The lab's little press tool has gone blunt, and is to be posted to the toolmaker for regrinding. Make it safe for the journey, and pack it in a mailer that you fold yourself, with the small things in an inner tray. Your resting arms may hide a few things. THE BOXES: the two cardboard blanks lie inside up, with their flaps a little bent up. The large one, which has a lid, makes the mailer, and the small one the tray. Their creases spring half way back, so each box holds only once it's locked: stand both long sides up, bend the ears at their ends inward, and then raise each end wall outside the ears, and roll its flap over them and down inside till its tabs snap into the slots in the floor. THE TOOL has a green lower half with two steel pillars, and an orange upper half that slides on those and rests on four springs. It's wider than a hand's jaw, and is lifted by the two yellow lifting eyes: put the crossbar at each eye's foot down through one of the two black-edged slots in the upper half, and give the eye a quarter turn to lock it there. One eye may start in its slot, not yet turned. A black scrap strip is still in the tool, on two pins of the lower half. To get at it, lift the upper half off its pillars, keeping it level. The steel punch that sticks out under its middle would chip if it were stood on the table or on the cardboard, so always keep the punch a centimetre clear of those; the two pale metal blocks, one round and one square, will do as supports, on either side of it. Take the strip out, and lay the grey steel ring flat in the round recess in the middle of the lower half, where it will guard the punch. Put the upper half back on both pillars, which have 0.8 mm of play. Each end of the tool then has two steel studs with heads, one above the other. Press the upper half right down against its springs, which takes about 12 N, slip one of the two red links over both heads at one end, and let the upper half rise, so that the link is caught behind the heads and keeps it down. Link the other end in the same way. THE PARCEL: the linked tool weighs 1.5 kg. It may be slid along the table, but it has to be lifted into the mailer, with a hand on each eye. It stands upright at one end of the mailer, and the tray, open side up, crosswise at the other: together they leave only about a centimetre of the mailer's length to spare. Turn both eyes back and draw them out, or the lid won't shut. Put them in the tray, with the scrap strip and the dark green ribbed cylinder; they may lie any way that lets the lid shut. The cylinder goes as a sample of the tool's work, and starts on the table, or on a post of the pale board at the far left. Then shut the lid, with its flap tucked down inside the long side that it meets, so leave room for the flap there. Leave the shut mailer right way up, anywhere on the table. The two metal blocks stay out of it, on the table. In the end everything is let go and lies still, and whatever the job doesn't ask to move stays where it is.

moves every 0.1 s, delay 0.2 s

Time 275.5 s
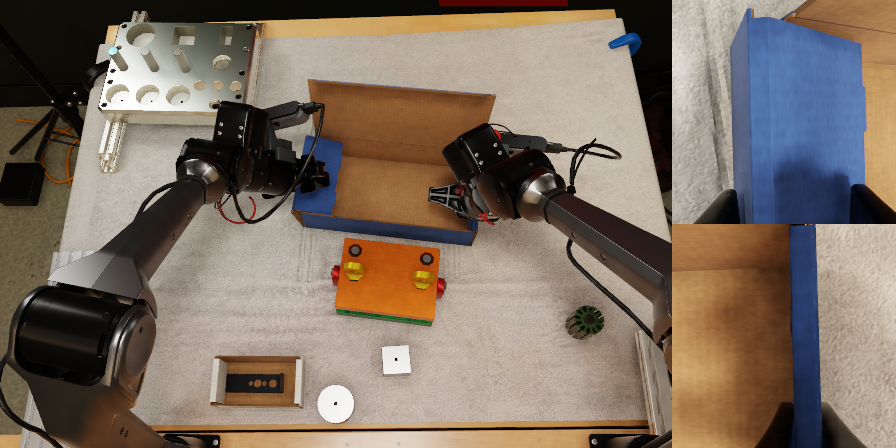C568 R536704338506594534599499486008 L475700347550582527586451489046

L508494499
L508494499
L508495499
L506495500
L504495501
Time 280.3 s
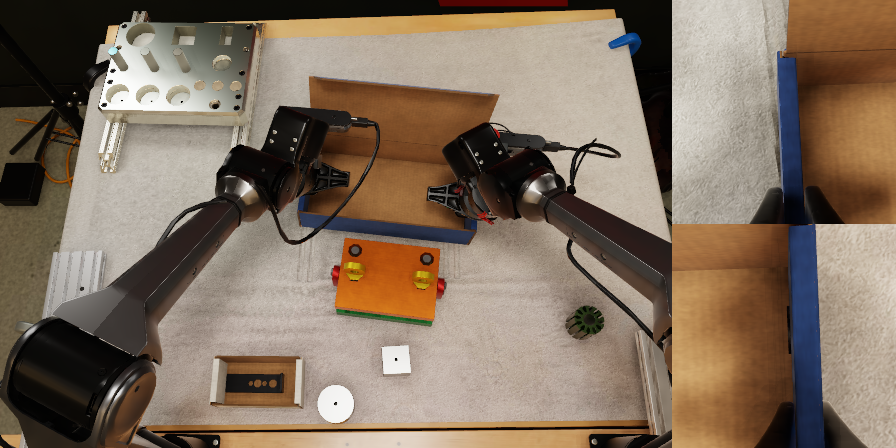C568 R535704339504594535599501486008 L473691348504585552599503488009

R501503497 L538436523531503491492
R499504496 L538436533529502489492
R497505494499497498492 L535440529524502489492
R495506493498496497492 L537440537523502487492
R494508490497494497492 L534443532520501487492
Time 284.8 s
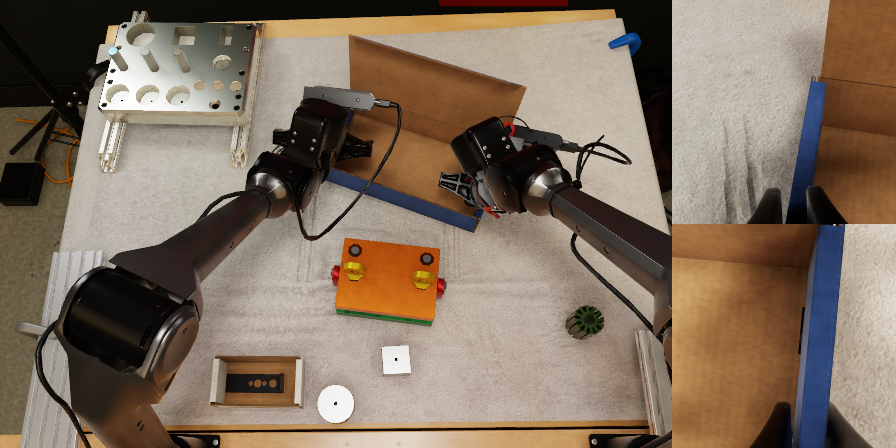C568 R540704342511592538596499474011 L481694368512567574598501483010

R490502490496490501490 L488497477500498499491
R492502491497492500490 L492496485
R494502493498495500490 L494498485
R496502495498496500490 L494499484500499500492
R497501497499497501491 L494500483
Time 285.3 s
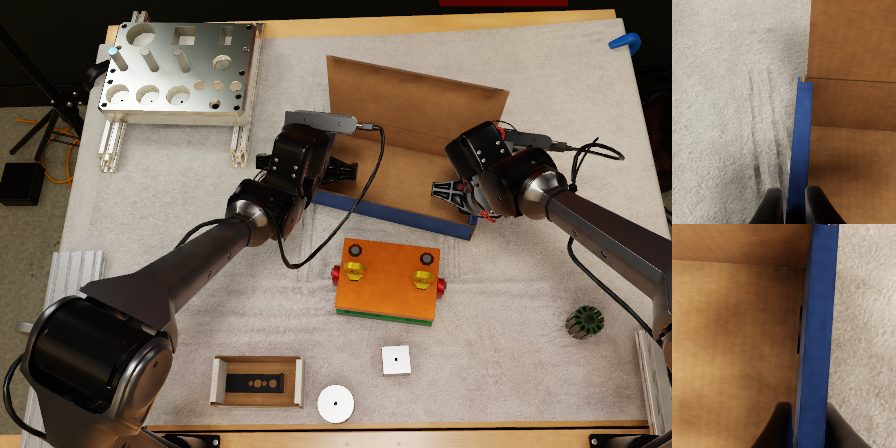C568 R537704340507593536598499483010 L476694359511568573599500485009

R499502498 L496500488
L497501489499499501492
L498502489
L497503488
R501501501 L497503488498500501492
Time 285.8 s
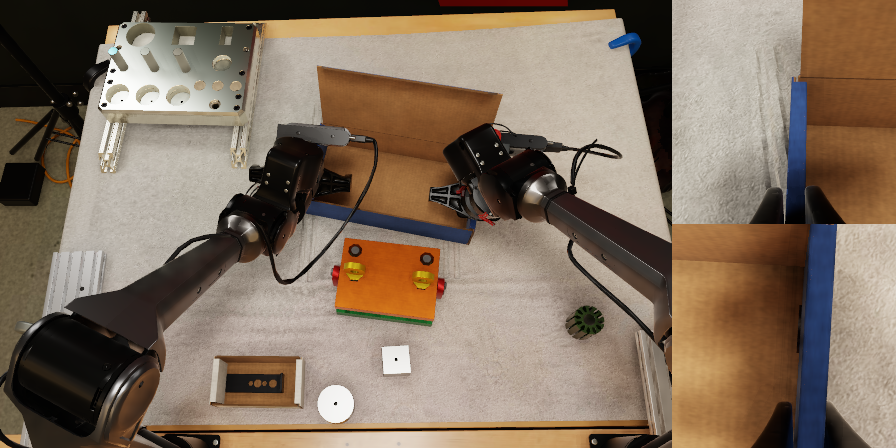C568 R536704339505594535599499486010 L474694354511568573599499486009

R502501501 L497504488
R502501501 L497504488
R502501502 L498505488
R502501502 L498505490
R503501502 L499504493
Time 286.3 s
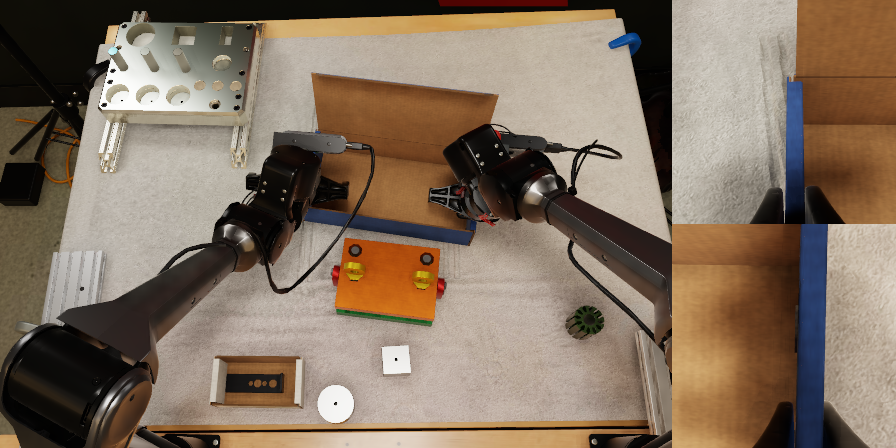C568 R536704338505594534599500487009 L473694351511568573599499486009

R503501502 L499504494498501502492
R503501502 L500504494498501502492
R503501502 L500504494
R503501502 L500504495
R503501502 L500504495
R503501502 L500504496
R503501502 L500504496
R503501501 L500504497
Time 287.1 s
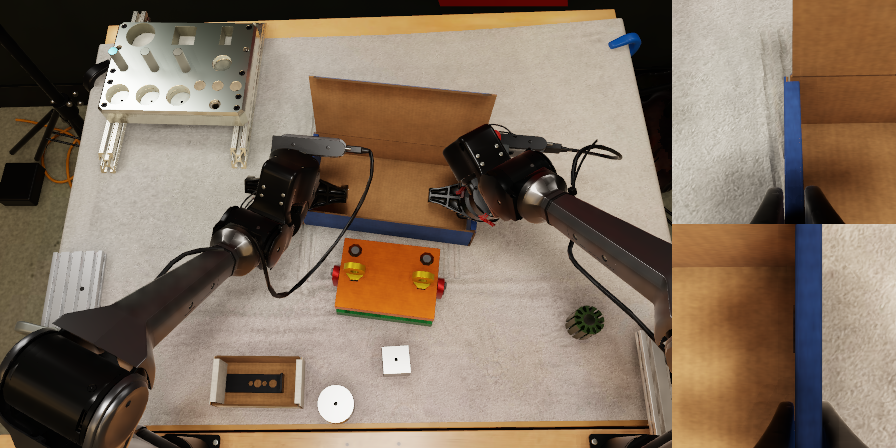C568 R536704338504594534599500487008 L472694350511568572599499486008

R503501502 L500503498
R503501502 L500503498
R503501502 L500503498499500501527
R503501502 L500503498499500501527
R503501502 L499501500500499500519
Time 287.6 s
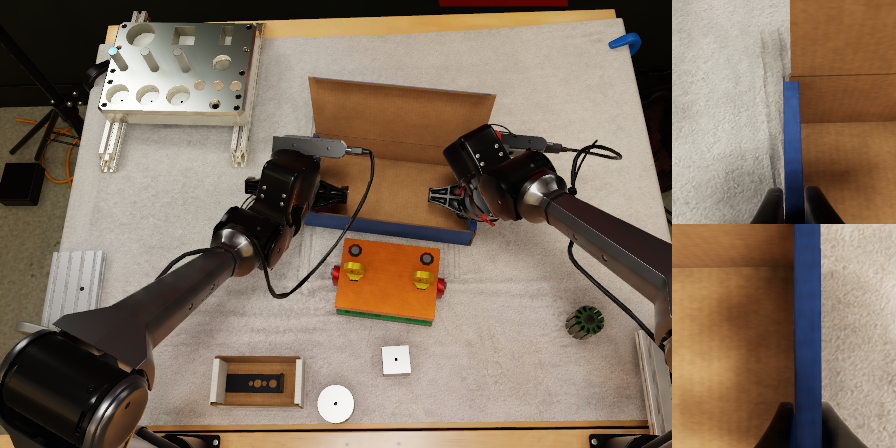C568 R535704338504594534599500487008 L473695350511569572599499486012

R506501503500505499493 L496494508503498499500
R507501503500506499493 L495490510504497499500
R506501503500506499493 L496491509504498499500
R506501503500505499493 L498492508503498499500
R506501502500505499493 L499493507503498499500
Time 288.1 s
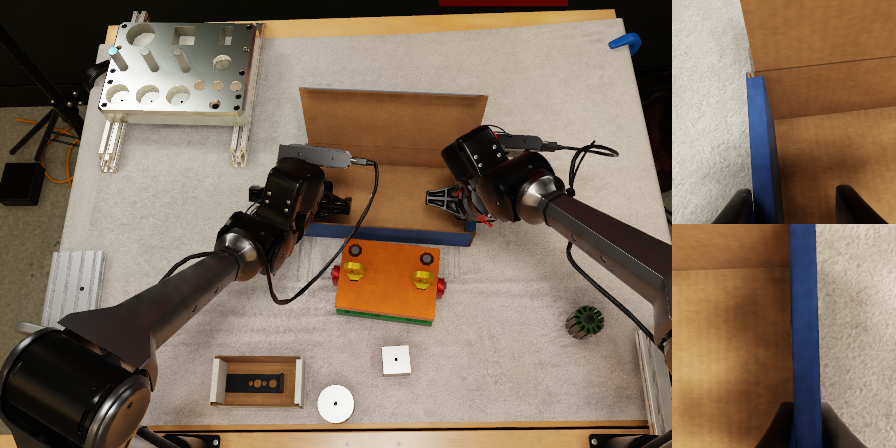C568 R534704338503594534600500491008 L474698347512571569599500483034

R506501502500504499493 L500495504
R505501502500503499493 L499482502
R505501502 L499468500
R505501502 L501457501502500500500
R505501502 L503454501504500500500
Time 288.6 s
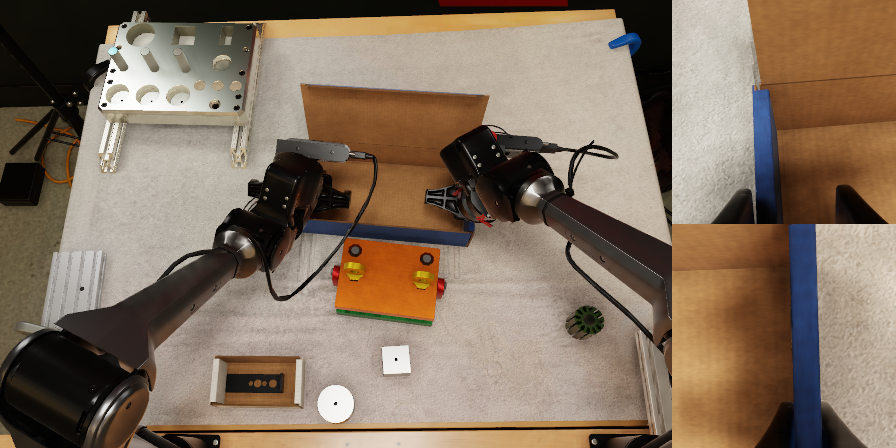C568 R534704338503594534599501489008 L474694349512569571599499484034

R505501502 L511460503505500500466
R505501502 L517465506506500500466
R505501502 L525470510506500499481
R505501501 L528472514507500499500
R505501502 L524480522506500499500
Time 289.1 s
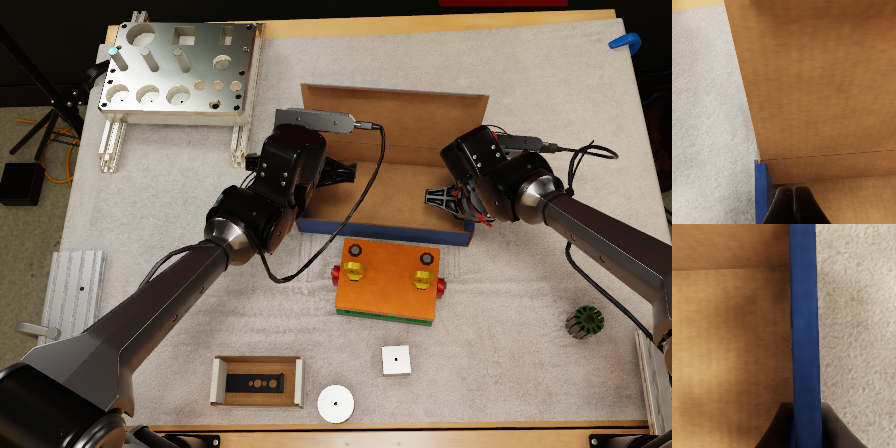C568 R534704338503594534599501489008 L477677352512564576599500484000

R505501502 L519490529504500500500
R505501501 L513498536
R505501501 L510502540
R505501502 L507503531
R505501502 L505508531
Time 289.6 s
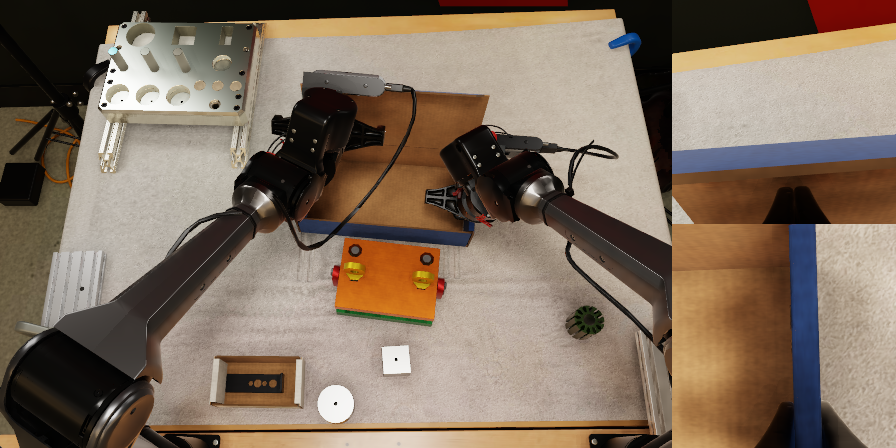C568 R534704338503594534599501488008 L486670364514557581599499484000

R505501501 L506513533
R505501501 L505513525
R505501501 L504518522
R505501501 L505520520
R505500501 L505521520
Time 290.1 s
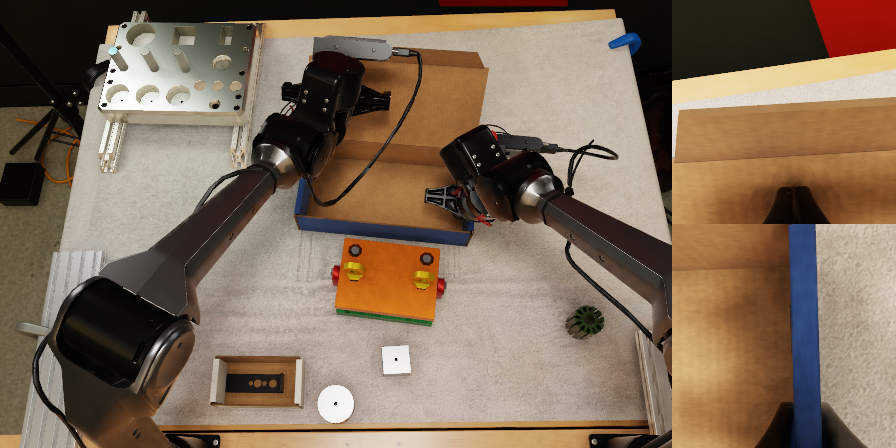C568 R534704338503594534599501488008 L488673377512556582599500485000

R505501501 L505521517
R505501501 L504518512
R505500501 L504515509
R505500501 L504513507
R505500501 L504511506
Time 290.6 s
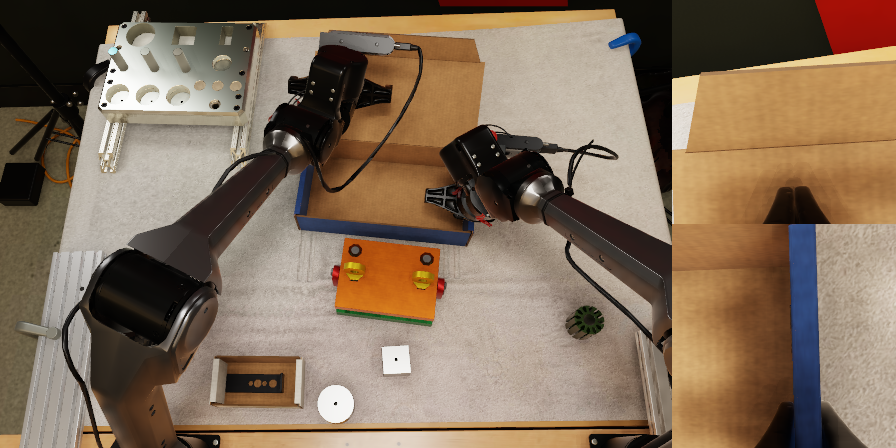C568 R534704338503594534599501488008 L489680385512557581599501485000

R505501501 L503510505
R505501501 L503508503
R505501501 L502509503
R504500501 L503510503
R504500501 L502509502
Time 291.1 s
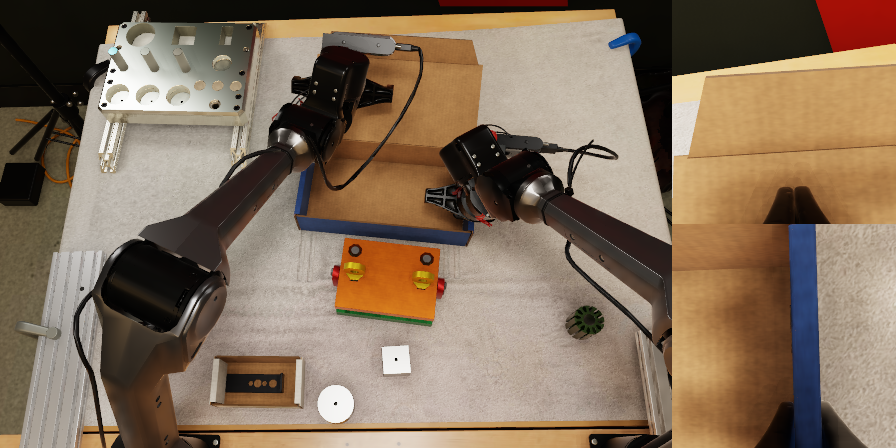C568 R534704338503594534599501488008 L489683387512557581599501485000

R504500501 L502507501
R504501501 L502505500
R504500501 L502504499
R504500501 L502504499
R504501501 L502504499
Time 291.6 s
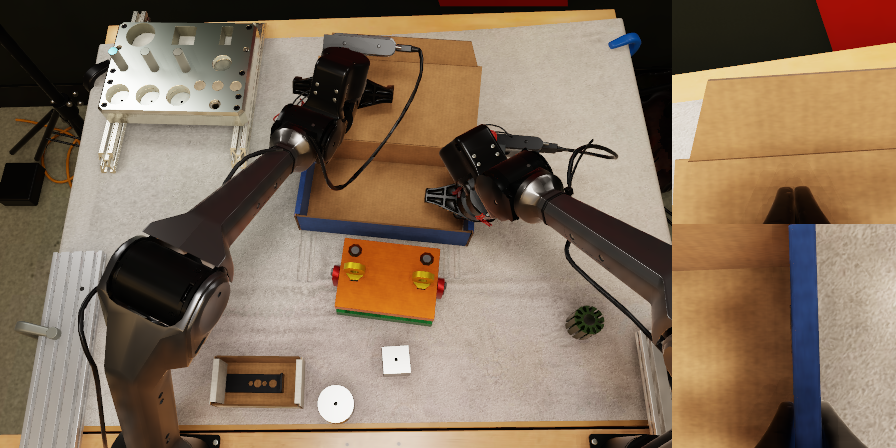C568 R534704338504594534599501487008 L490684388512557581599500485000

R504501501 L502504499
R504500501 L501503499
R504500501 L500502499
R504501500 L500502499
R504500501
R504500501
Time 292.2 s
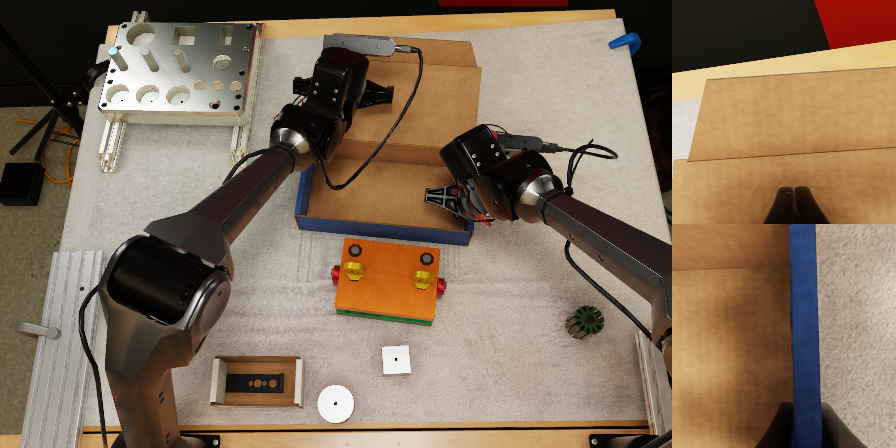C568 R534704338504594534599501487008 L490685388513557581599500484000

R504501500
R504501501
R504501501
R504500501500501499523 L497494487
R504500501500501499523 L495486474
R504500501500501499516 L493478465
R500493503 L494473461501503501518
R497490505504500501500 L494474459500506502518
R496491504503500502500 L494480460499508503513
R497477502503500502529 L493489462497510505500
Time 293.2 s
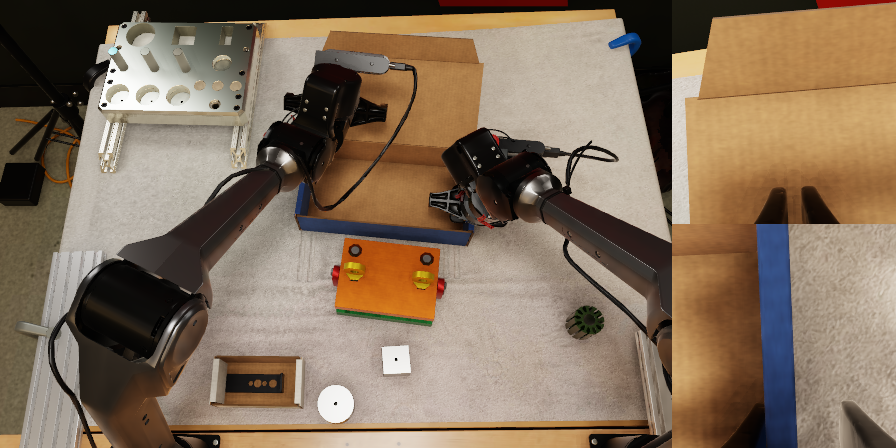C568 R536707337506595531599498486029 L487682377514559579598501483011

R498464500502499501529 L494495462496512506500
R500455498501499501516 L493499462496513506500
R500464499 L495499472497510505500
R505468491 L494499472497510505500
R511470483501498500500 L492499470497510505500
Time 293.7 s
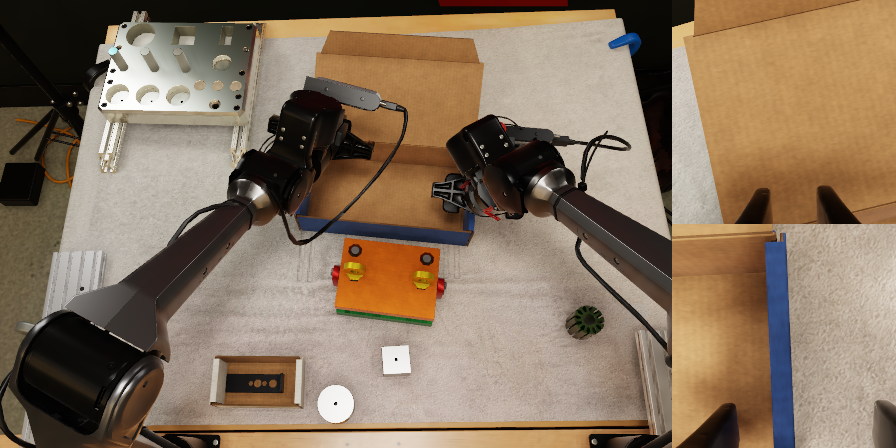C568 R536697337506594534599499486058 L484680362521565573595506468018

R515467477 L490501465496512506500
R513476482 L493500474497509504500
R515481479499498500500 L492500474497509504500
R518483474499497499500 L491501471497510505500
R522481468499497499500 L489502465496511506500
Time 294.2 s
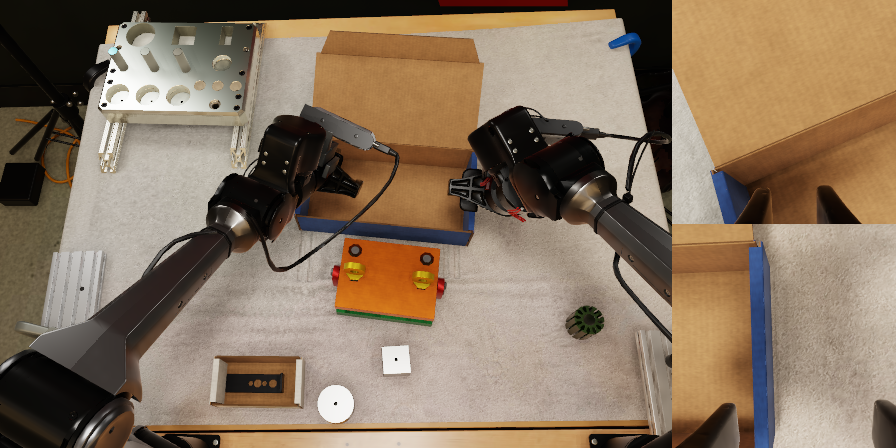C568 R540684332504593536599500487058 L482681350526570566588510454018

R516485475499497500500 L492501473497509505500
R517488474499497500500 L492501472497509504500
R519490471499497500500 L491502470496510505500
R522489465498497501500 L489503465496512506500
R516492474498497501500 L492502473497509505500
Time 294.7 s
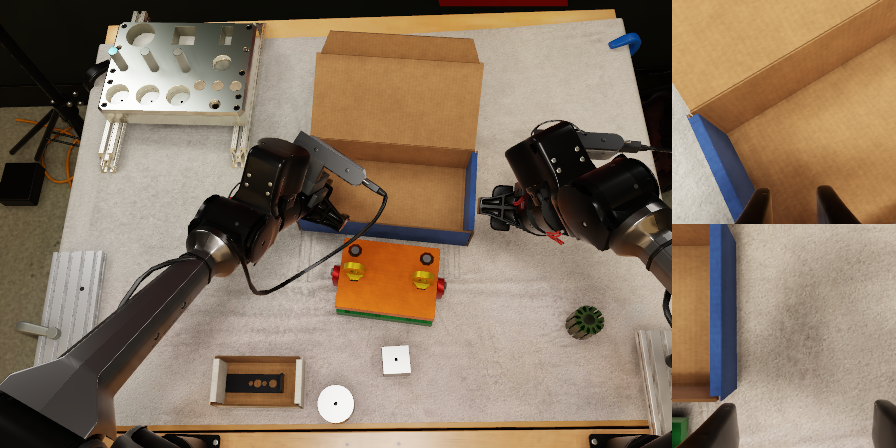C568 R549676321505593537599499490058 L478683338530576558580513441018

R515504474498497501500 L492502472496509504500
R516515472499497501500 L491502470496510504500
R520522467499496501500 L489504464495512505500
R513516477500497502500 L492503472497509505500
R511517481500497502500 L492504472496509505500
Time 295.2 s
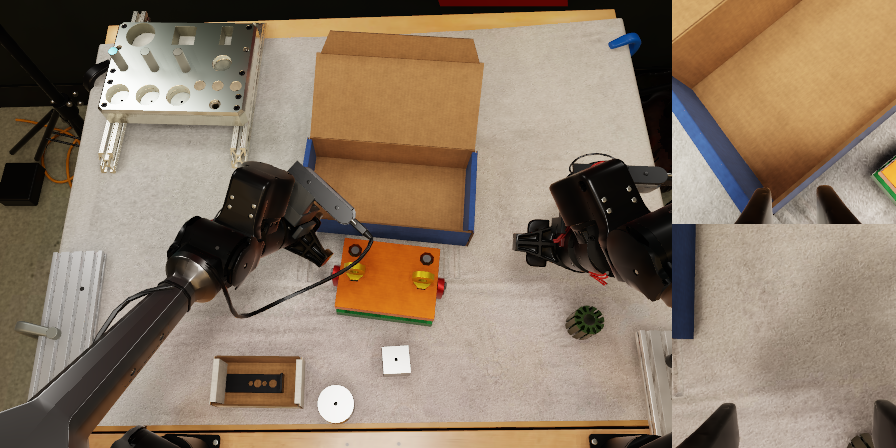C568 R558678308505593536600498492058 L475685325533581548569514429018

R512520480501497502500 L491503470496510505500
R515525476501496502500 L490504465495512506500
R511520481501496502500 L492503471496510504500
R511519482501496502500 L491504471496509505500
R512521480501497502500 L491504469496510505500
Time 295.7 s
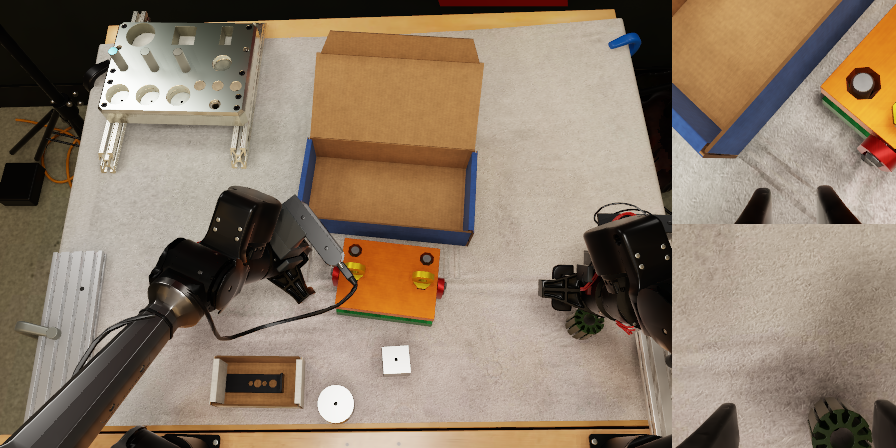C568 R565685299504593536600498494058 L472687315533586539558514420018

R515525476501496502500 L489505464496512506500
R511520481501497502500 L492504471496510504500
R504510491501497502500 L492505467495511505500
R498502499501498502500 L491506462495512506500
R496499502 L490506461495513506500
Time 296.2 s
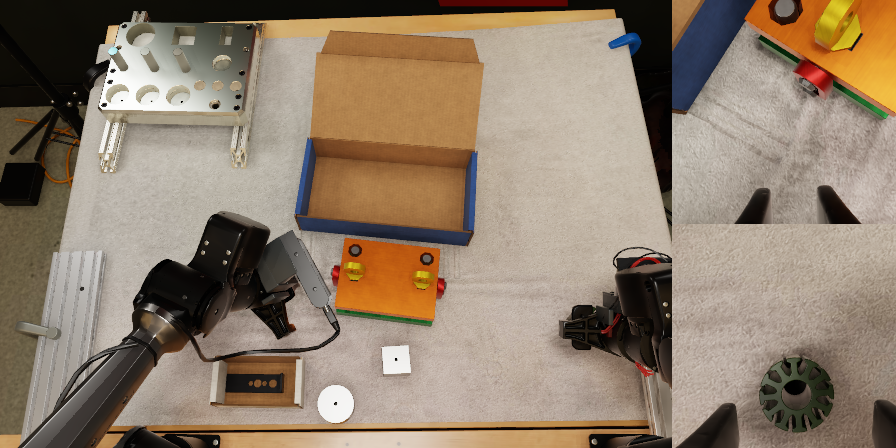C568 R571694290503593537600498496058 L468689304531590530546513412018

R496499502 L489507458494514507500
R496499502 L488507457494515507500
R496500502 L489506459494514506500
R497500502 L488507458494514507500
R498500501 L488507458494514507500
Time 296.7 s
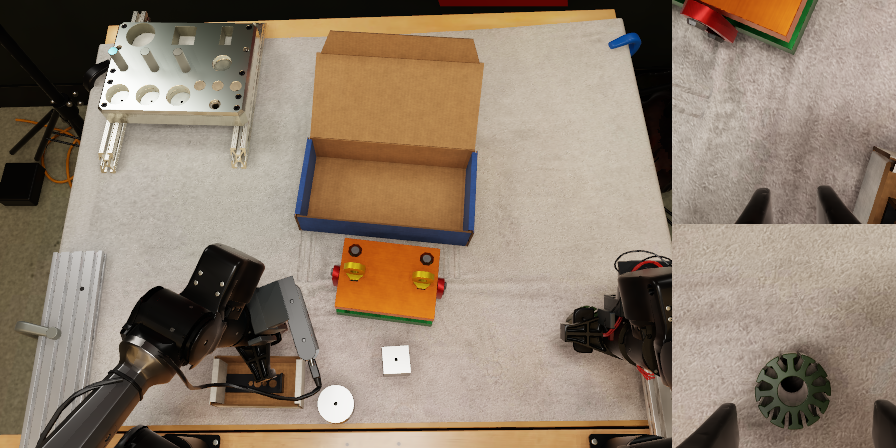C568 R571694290503593537600498497058 L463691287527595517527510404018

L488507461494513507500
L490505473496509505500
L491504477497507505500
L492504480498507504500
L492504480498507504500
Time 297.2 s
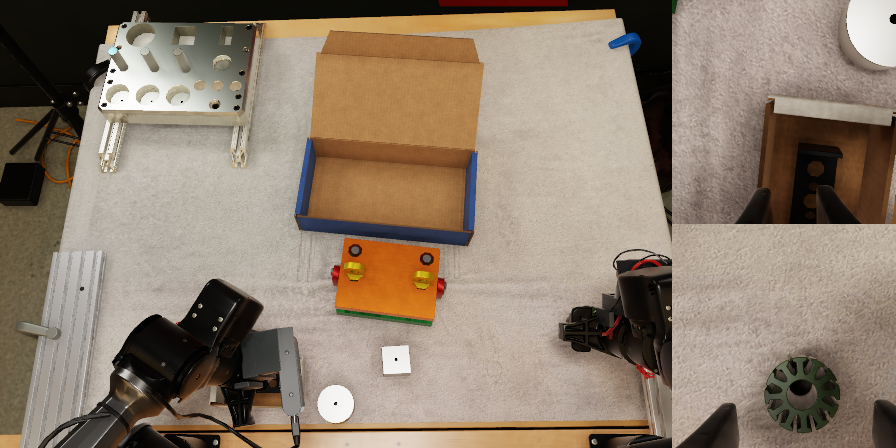C568 R571694290501593538600500498058 L460693275523597507512504401018

L492504482498506504500
L493503485498505504500
L493502487498504504500
L494502489499503503500
L494502489499503503500
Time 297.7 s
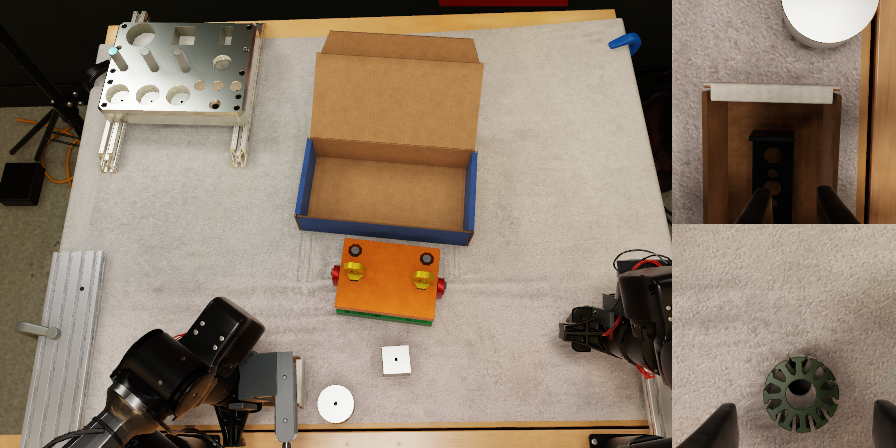C568 R571694290501593538600500498058 L459694269520598502504501400018

L494503489499503503500
L494502491499503503500
L495502494
L496501496
L496501497
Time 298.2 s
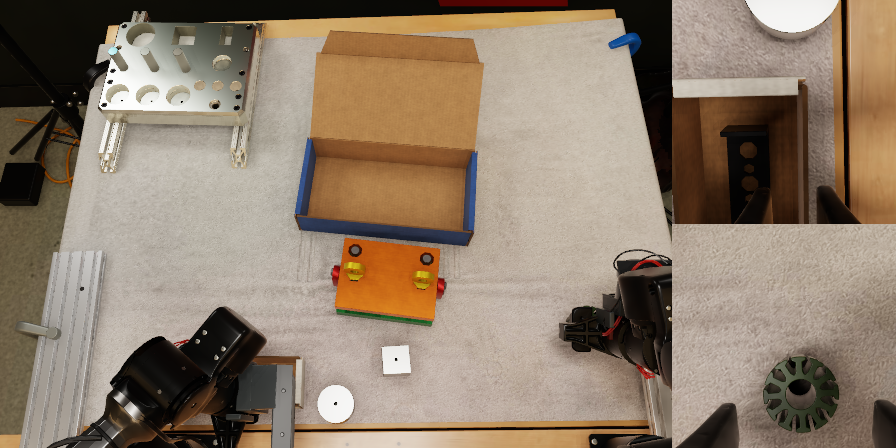C568 R571694290501593538600500498058 L458695266519598500500500400018

L496501497
L496501498
L497501498
L498500499
hold
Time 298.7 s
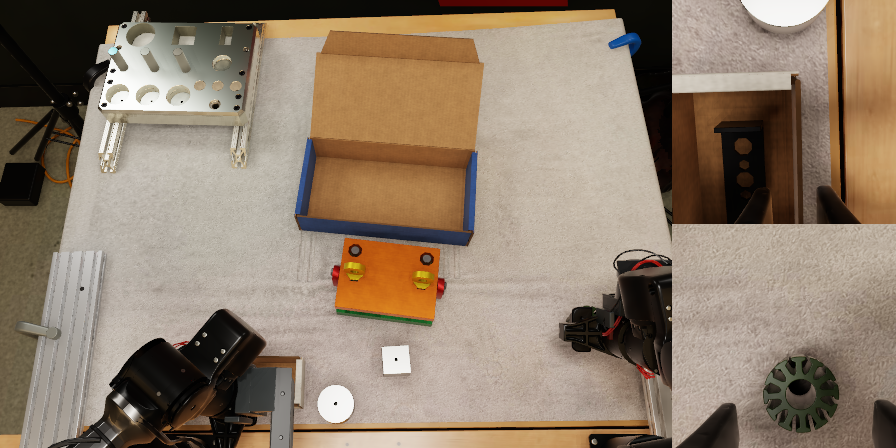C568 R571694290501593538600500498058 L457695265518598500500500400018

hold
hold
hold
L498508500
L495514499
L494517500
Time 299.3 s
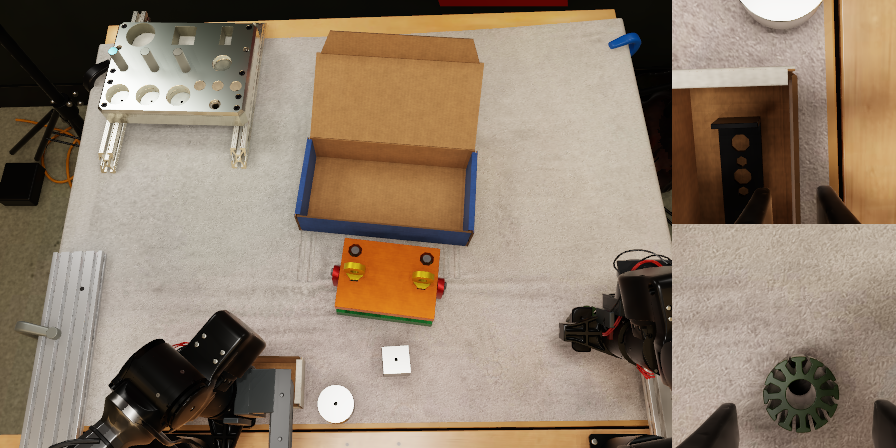C568 R571694290501593538600500498058 L457695265517599499499499400018

L498511502
L501508503502501498500
L502508503
L502509503
L502509503
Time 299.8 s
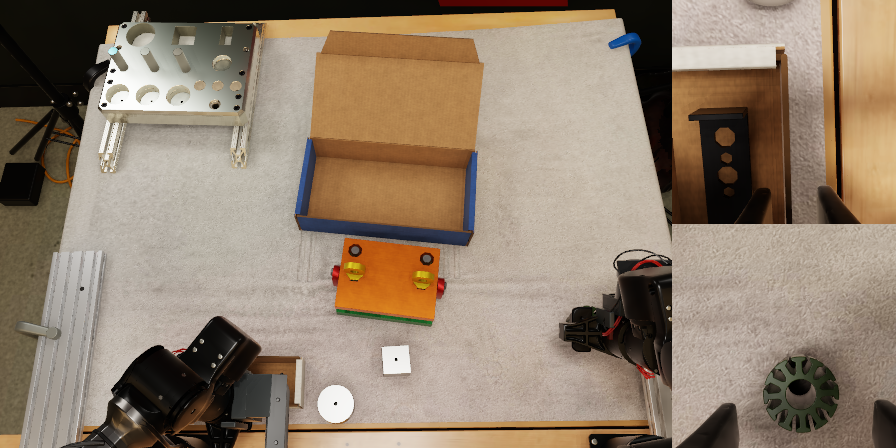C568 R571694290501593538600500498058 L455700264516599499499499400018

L502508503500501499500
L502509503
L502507502
L502505501
L502502501
